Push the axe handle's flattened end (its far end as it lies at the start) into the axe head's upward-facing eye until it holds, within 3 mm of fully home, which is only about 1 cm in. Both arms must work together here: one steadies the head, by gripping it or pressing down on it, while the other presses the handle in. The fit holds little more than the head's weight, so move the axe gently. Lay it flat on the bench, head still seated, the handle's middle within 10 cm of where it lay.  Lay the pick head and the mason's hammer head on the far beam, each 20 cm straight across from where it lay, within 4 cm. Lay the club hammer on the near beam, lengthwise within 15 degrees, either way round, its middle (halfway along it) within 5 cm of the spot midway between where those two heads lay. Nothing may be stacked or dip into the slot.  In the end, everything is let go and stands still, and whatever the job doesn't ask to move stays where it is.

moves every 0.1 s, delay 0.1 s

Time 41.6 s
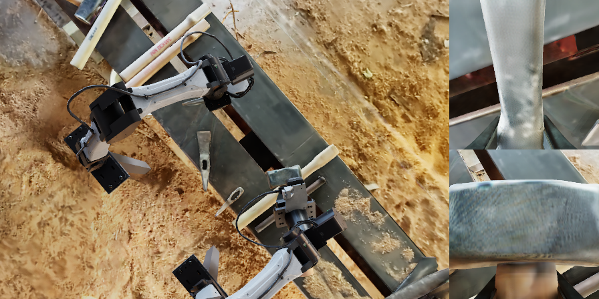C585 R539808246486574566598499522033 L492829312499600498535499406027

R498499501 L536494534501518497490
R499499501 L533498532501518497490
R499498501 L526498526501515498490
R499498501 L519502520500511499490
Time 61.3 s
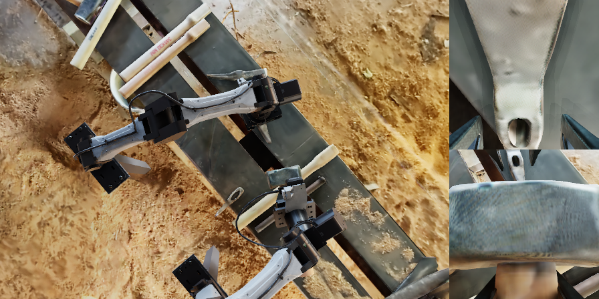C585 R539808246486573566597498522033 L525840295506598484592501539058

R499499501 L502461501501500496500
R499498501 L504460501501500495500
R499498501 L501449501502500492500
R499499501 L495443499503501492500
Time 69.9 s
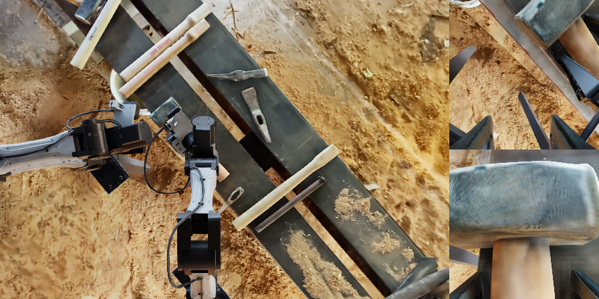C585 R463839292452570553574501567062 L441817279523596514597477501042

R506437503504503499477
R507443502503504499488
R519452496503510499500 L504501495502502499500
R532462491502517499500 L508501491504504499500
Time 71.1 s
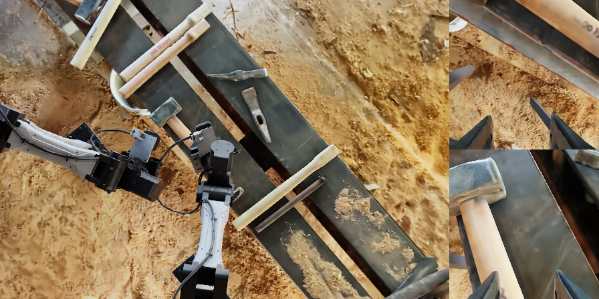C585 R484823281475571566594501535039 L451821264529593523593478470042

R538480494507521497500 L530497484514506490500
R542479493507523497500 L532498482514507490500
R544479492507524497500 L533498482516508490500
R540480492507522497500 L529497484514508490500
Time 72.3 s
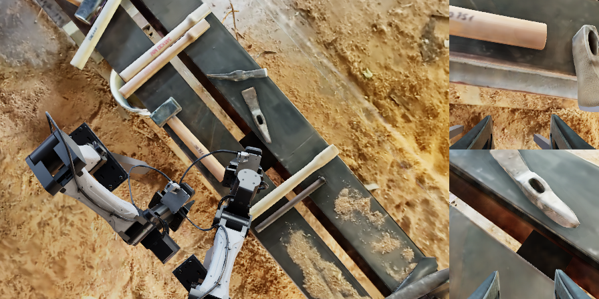C585 R514822267516570569598499479039 L474824240553575540573483434042

R540480488507522496500 L527498481517512493500
R543481486506523496500 L528499480517513493500
R545482485506524496500 L529498480518513493500
R540482487506522495500 L526498483516511494500
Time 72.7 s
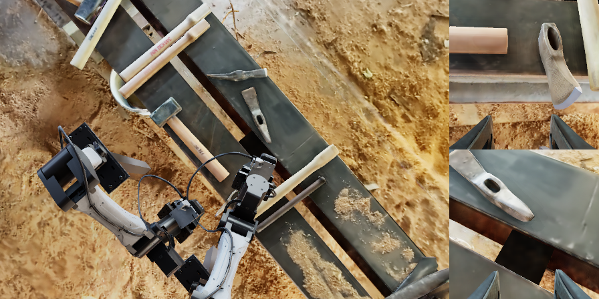C585 R524822263529570565592498461039 L482824232561567541563489423042

R541487485506524495500 L521498487514509494500
R540492485506524495500 L516497493512507495500
R538494486506522495500 L513497496511506496500
R536497487505521496500 L509498498509504496500
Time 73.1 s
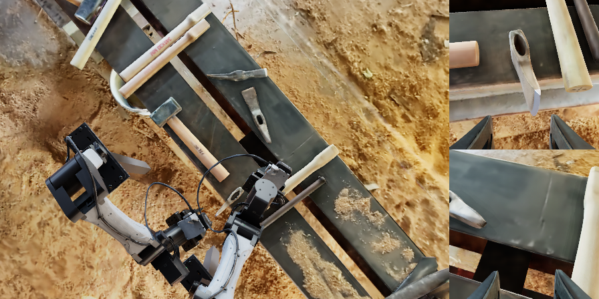C585 R534823259542569560583498444039 L487825227567562541556494417042

R530498490505518496500 L506499501508502497500
R528496492505517495500 L504499502506501497500
R525495493505515495500 L503499503506500498500
R523493494505513495500 L503499504505500498500
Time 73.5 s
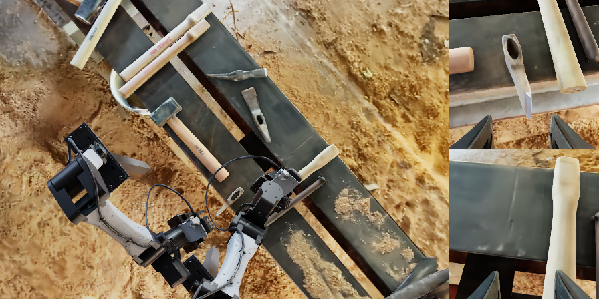C585 R540826256549569553575498434039 L488824226569560541554496416042

R520491495505512495500 L503500504505500498500
R519491495504511495500 L502500504505500498500
R518492495504510496500 L501501503503500499500
R518493495504510496500 L500501503
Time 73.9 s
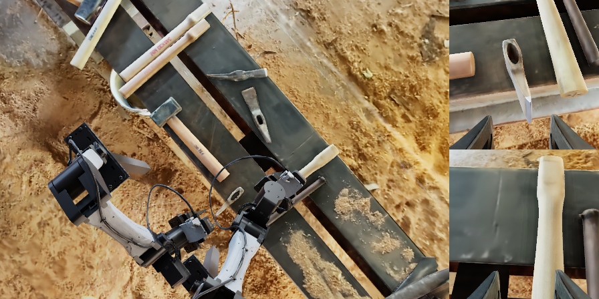C585 R543828255553568551570498429039 L489824227570558543553498415042

R518493495504511496500
R515491496503509496500 L499501502
R513489497503508495500 L499501502
R512488498503506495500 L498502502
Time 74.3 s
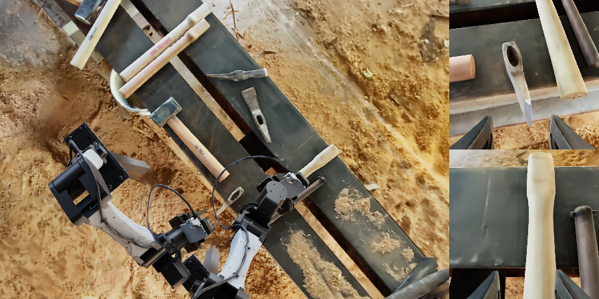C585 R545829254555568548567498426039 L490824227570557543553498415042

R511488499504506495500 L498502502
R511488499504506496500 L499501502
R510489498503505496500
R509490498502505497500
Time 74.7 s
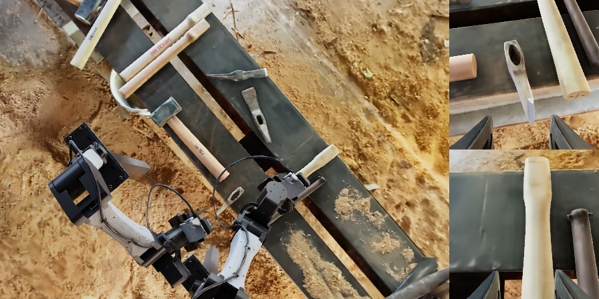C585 R546828253557567548565498424039 L489824227570557543553499415042

R506491499502503497500
R504492501502502498500
R503493502
R501494502
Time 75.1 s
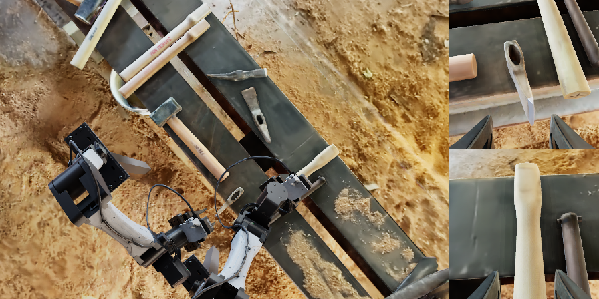C585 R548828253560565546563497422039 L489824227570557543553499415042

R501494502
R501495502
R500496502
R500498502
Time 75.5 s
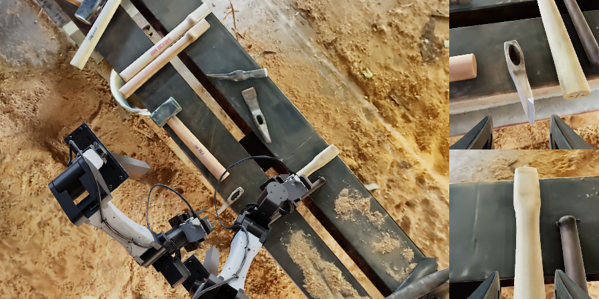C585 R548827253561565546562498422039 L489824227570557543553499415042

R500499502
R500499502
hold
hold
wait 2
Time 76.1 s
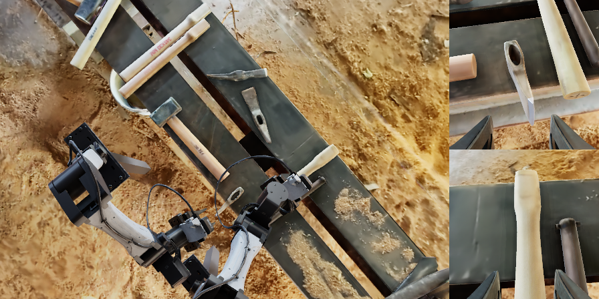C585 R548826253561564547562498422039 L489824227570557543553499415042

hold
R502504502500499500509 L502505500501500498509
R504508505500500500509 L504510501503499496509
R511517510500500500505 L510521505506498492506
R515525513 L515528508509497489500
R513524510 L513527509509497490500
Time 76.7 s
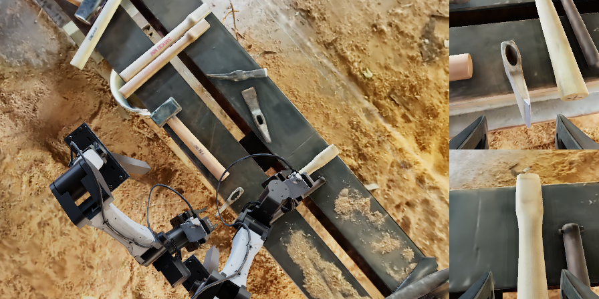C585 R550828255561564547562498422048 L490827227572554544553497415051

R512520510 L515520509507497491500
R511515511 L517510509505497491500
R512515512 L517509509505498492500
R509515508500499499500 L513510510506498494500
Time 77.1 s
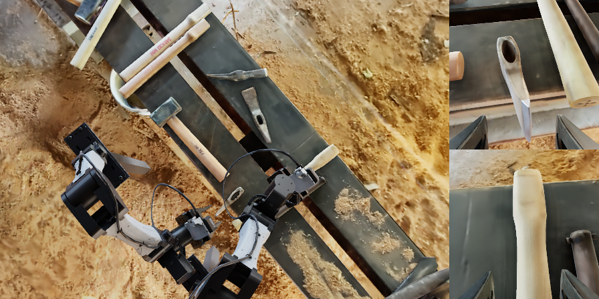C585 R554833258561564546561499421048 L494833229575547547554497416051

R507514506 L511510509505499496500
R506512505 L510508509504499497500
R506512505 L510508510504498498500
R506513504 L509509510504498499500
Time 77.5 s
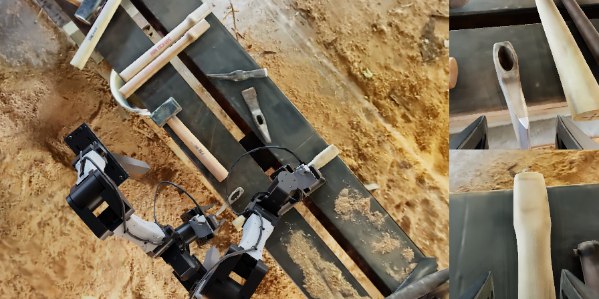C585 R556835261562563547561499421048 L497835230576544547554496416051

R504513503 L507509508504498499500
R504514502 L507509508504499499500
R504514502 L506509508504499499500
R503512501 L505509509504499500500
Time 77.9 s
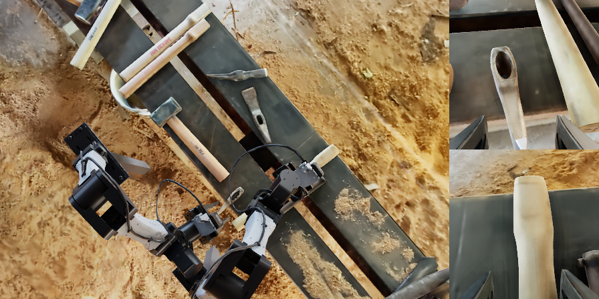C585 R558836262562562547561499421048 L499835231576543548554496416051

R501511500 L503508507504499500500
R499510499 L501508506504499500500
R499510499 L500508505504499501500
R499510499 L500508506504498501500
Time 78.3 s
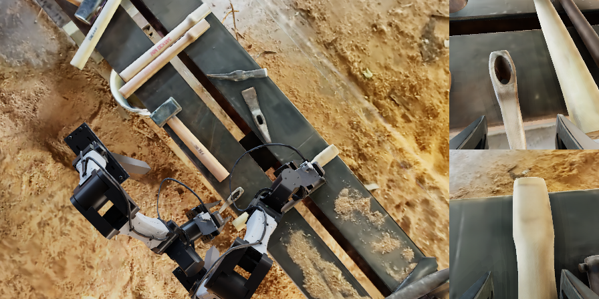C585 R559837262562562547561499421048 L500835232577543548554496416051

R499509499 L500508506504498501500
R499506499 L500506505503498500500
R500502499 L501502503
R500500499500500500460 L501498501501499499460
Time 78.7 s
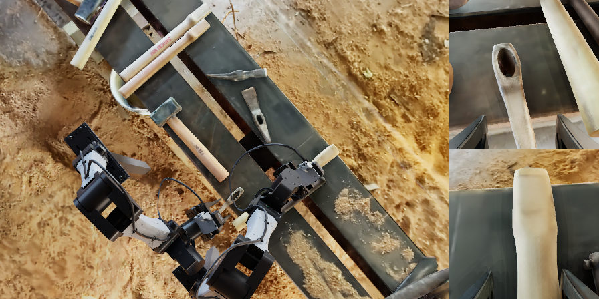C585 R559839262561563547562498421048 L500838233576543549555499416051

R500501499500500500460 L501498500500499499460
R499501499500500500472 L501499500500500499466
R499501499500500500472 L501499499499500500487
R499500499500500500472 L501499499499500500488
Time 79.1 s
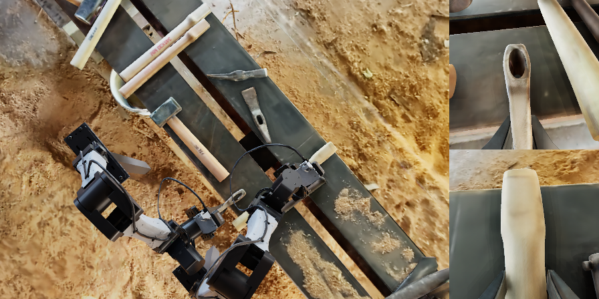C585 R559839262561563547562498422029 L500838233576542550555500417013

L501499499499500499488
hold
hold
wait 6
R500495500
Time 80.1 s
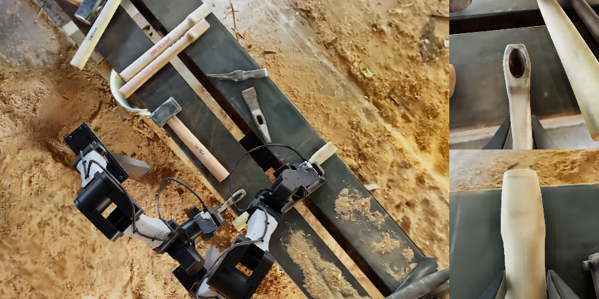C585 R559839262561563547562498422029 L500838233576542550555500417013

R500490500
R499475499498500502490
R498460499497500504490
R497450499494500508490
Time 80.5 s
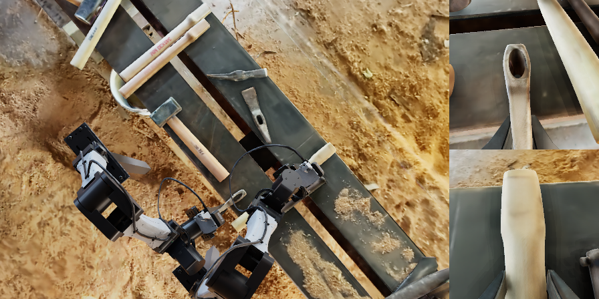C585 R558838261560565546562497422029 L500838233576542550555499417012

R499444502492500512490
R495451497488501517490
R489463489483501522490
R481476481482504525490
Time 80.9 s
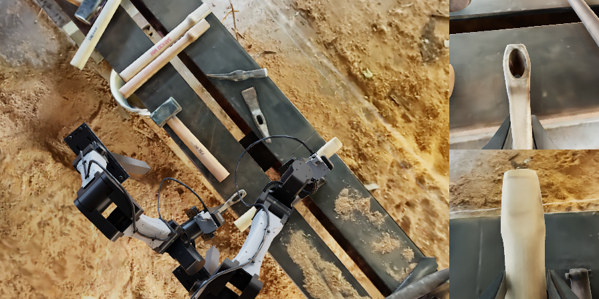C585 R559821264555572543563498422029 L500838233576542550555499417012

R476481477483506527490
R471487475488511527490
R469492475492515528490
R468496476494519527490
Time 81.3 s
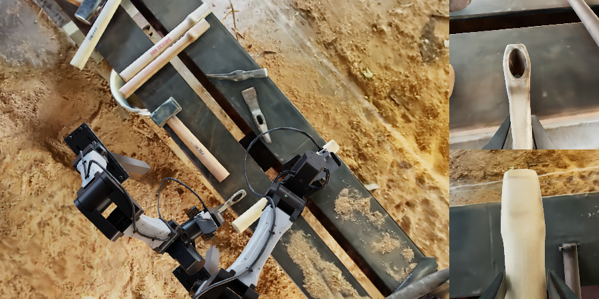C585 R556812262541585532559502419029 L500838233576542550555499417012

R468494478496521527490
R470489481498522526490
R470487483499523525490
R470486483499523525490
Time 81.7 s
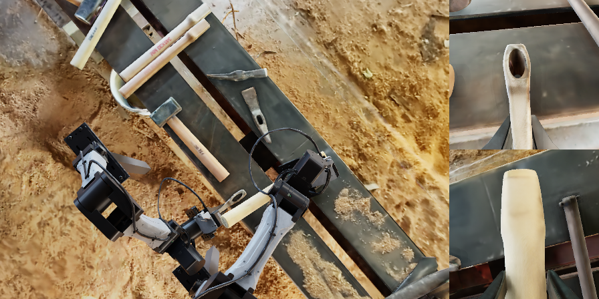C585 R549809258527593524542511410029 L500838233576542550555499417012

R469486483499523525490
R469486482499523525490
R468485482499523526490
R468484483499523526490
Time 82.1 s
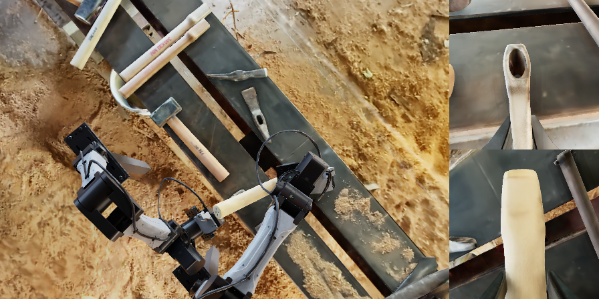C585 R542805254510597522517520403029 L500838233576542550555499417012

R468481484500523525490
R467482484500523525490
R465482484500523525490
R464482484501523525490
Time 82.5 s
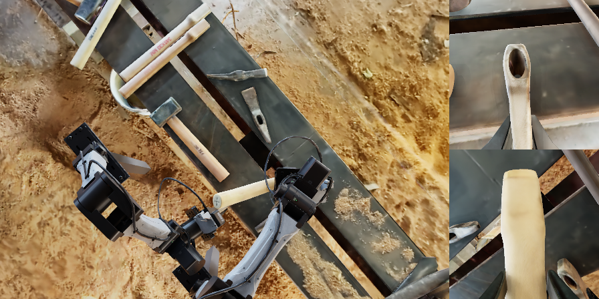C585 R537804252497598522495521402029 L500838233576542550555499417012

R463481484502523525490
R461482482502523525490
R459486481502523525490
R459488482501523526490
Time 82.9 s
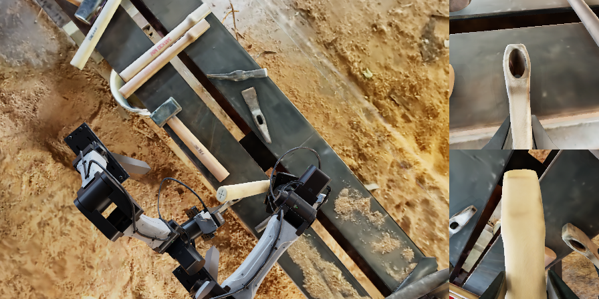C585 R530802249484595526471521407029 L500838233576542550555499417012

R460487484502522526490
R462486486502522526490
R462486487503523526490
R464486489503522525490
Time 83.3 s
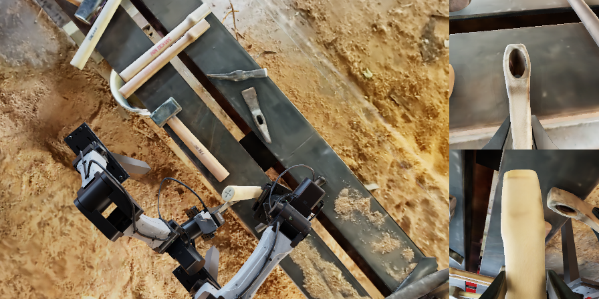C585 R520802244469589532446512416029 L500838233576542550555499417012

R467485491503520522490
R473485494503517519490
R477488496503514517490
R480490497503511515490
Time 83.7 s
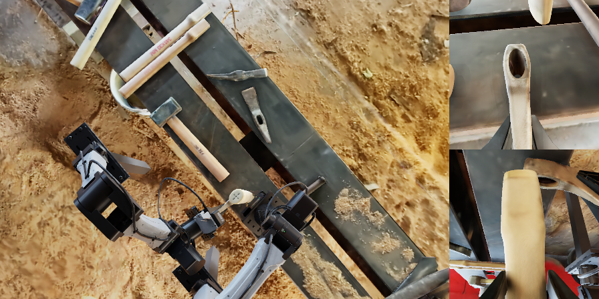C585 R515802242463584539433505426029 L500838233576542550555499417012

R482492497502509513490
R484492497502508512490
R486493497503506510490
R487495498503505509490
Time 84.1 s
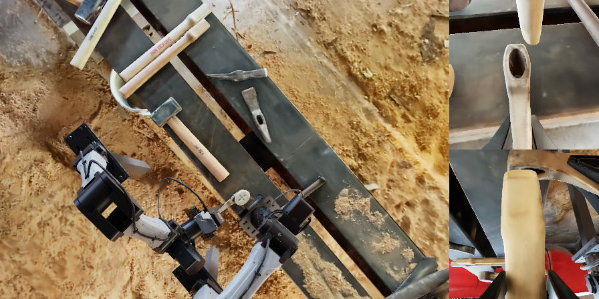C585 R512803241460581543427500432029 L500838233576542550555499417012

R489494498502503507490
R491491499502502506490
R491489499502501505490
R491489499502501506490
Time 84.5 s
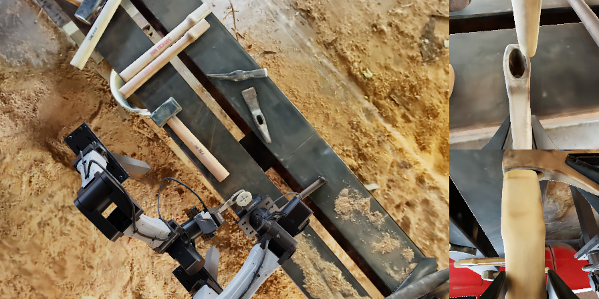C585 R511805241459580544425499434029 L500838233576542550555499417012

R490489498502501506490
R490489498501501506490
R491490497501501505490
R493493497500501504490
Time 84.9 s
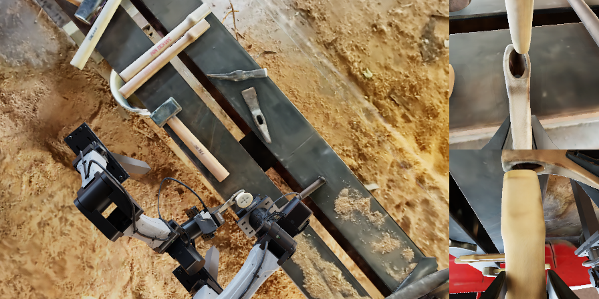C585 R511804241458579546425498434029 L500838233576542550555499417012

R496495498
R498498499
hold
hold
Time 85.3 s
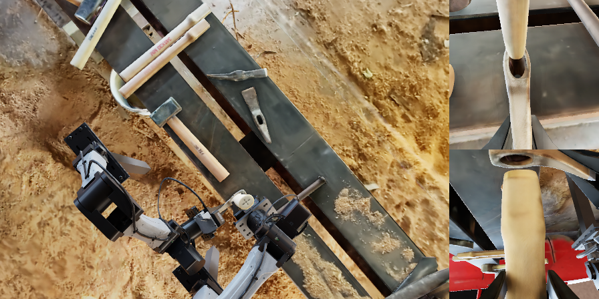C585 R509802240456577546425495435029 L500838233576542550555499417012

hold
R502499501
R502499501
R502499501
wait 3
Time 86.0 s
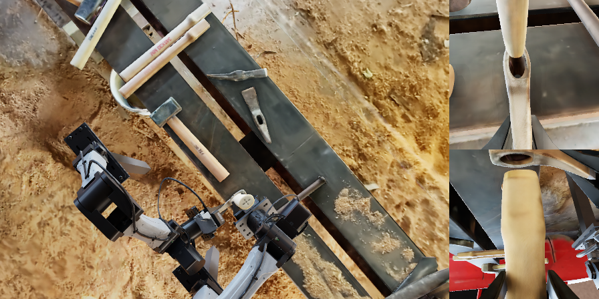C585 R509802240456577546424496435029 L500838233576542550555499417012

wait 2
R501503499
R502504499
R503507499
R503510499
R502512499
R501513499
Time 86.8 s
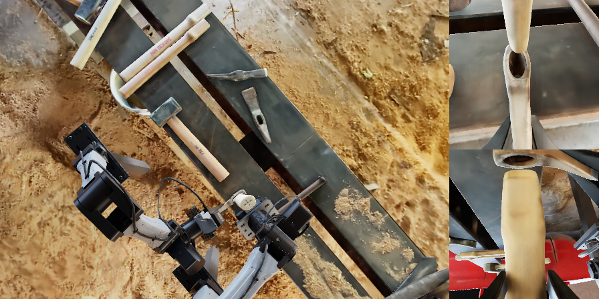C585 R510802240457577547424497435029 L500838233576542550555499417012

R499514498
R499513498
R499512498
R499510499
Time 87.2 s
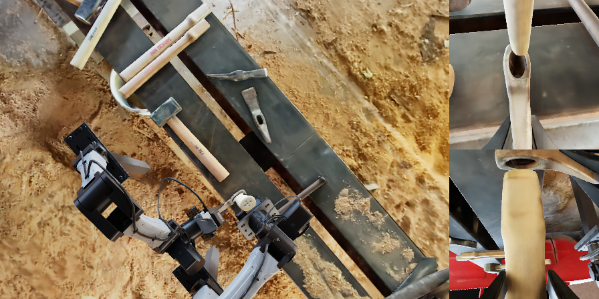C585 R510803240457577547424497435029 L500838233576542550555499417012

R499510499
R499510498
R498510498
R499509498
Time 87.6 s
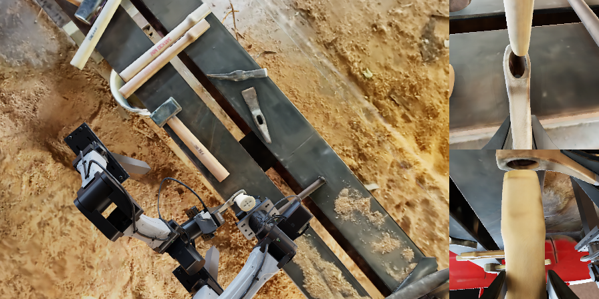C585 R510803240457577547424497435029 L500838233576542550555499417012

R500506499
R500503500
hold
hold
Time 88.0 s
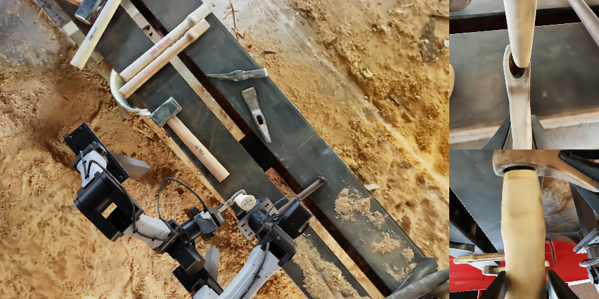C585 R510805240456577546424496435029 L500838233576542550555499417012

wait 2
R500501500
R500502500
R500504500
R500506500
R500506500
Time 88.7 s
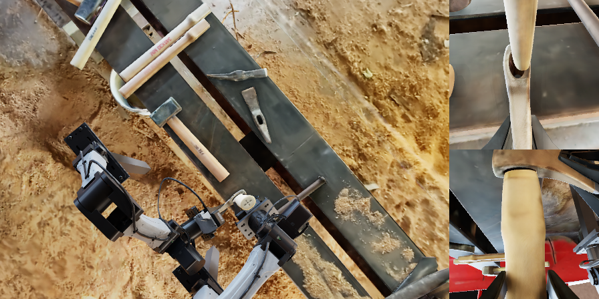C585 R510806240456577546424496435029 L500838233576542550555499417012

R500505500
R501504499
R501504499
R501503499
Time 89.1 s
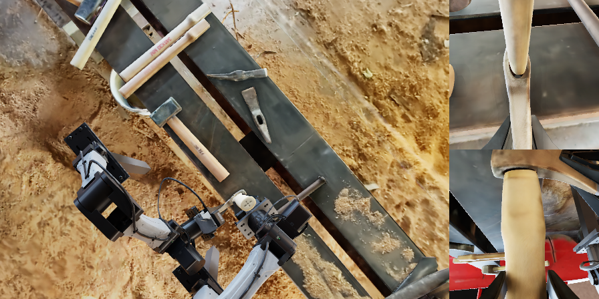C585 R510807240456576547425496434029 L500838233576542550555499417012

R501503499
R501503499
R501503499
R501503499
R501503499
R501503499
R501503499
R501502499
R501502499
R501502499
R501503499
R500505499
R500508499
R500510498
R500510498
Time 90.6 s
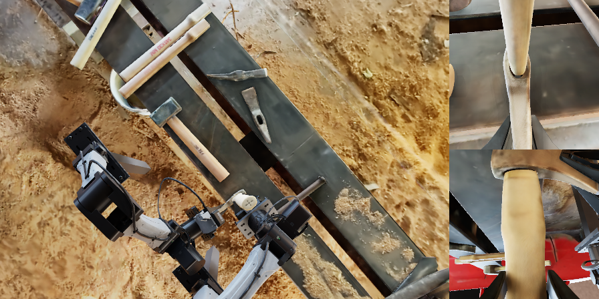C585 R510808240456576547424495436029 L500838233576542550556499417012

R500506499
R500507499
R500506498
R501504499
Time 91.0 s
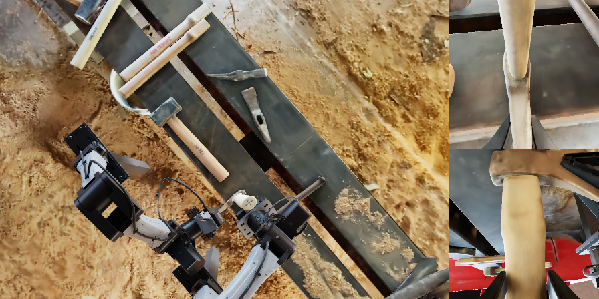C585 R510810240456576547423495436029 L500838233576542550555499417012

R501502498
R501502499
R501502499
R501503499
R501502498
R501502498
R501502499
R501502499
R501502499
R501502499
R501502499
R501502499 L500500500500500501534
R501502499 L500500500500500501534
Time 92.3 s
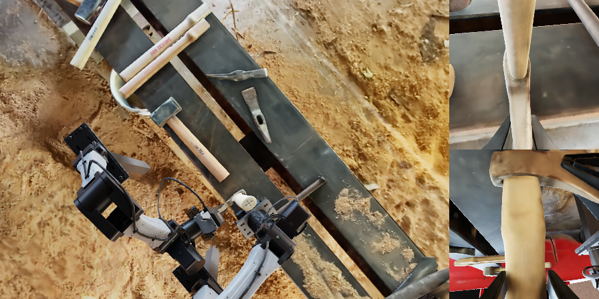C585 R510810240455576547424496435029 L500838233576541550556499417016

R501502499 L500501500500500501527
R501502499 L500504498
R502502499 L500505498
R502502500 L501505498
